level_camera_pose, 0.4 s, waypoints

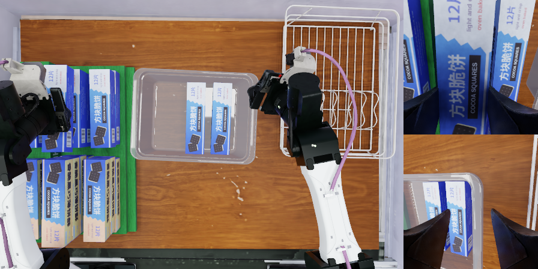R 153 799 100, -26 73 63, 93 37 -4, 55. L -349 761 42, -1 87 49, 100 0 2, 51. Camera 971, 0 100 -2, 100 0 0
R538700275474573563593537496055 L413690260499587549600500502051

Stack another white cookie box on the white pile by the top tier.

R539702275474574562593536496056 L413691260499588547600501502011
